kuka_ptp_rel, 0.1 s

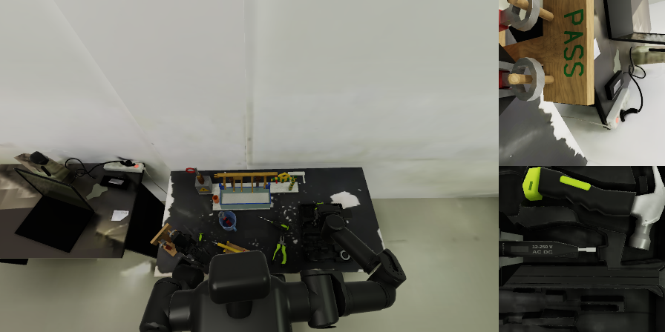R joints -2 -65 28 -110 -157 -32 -70, 328 -409 57, -1 0 -100, -100 5 1, 16. L joints 32 17 -13 -128 33 9 74, 294 323 118, 54 67 -50, 78 -63 0, 19. Camera 44 -28 1300, 46 -3 -89, -6 -100 0

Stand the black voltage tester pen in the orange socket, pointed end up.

R: PTP_REL {A1 -0.04, A2 0.00, A3 0.07, A4 -0.01, A5 -0.07, A6 -0.01, A7 0.04}
R: GRIP(0.0)
L: PTP_REL {A1 -0.31, A2 -0.02, A3 0.20, A4 0.61, A5 0.13, A6 -0.15, A7 -0.35}
L: GRIP(0.0)
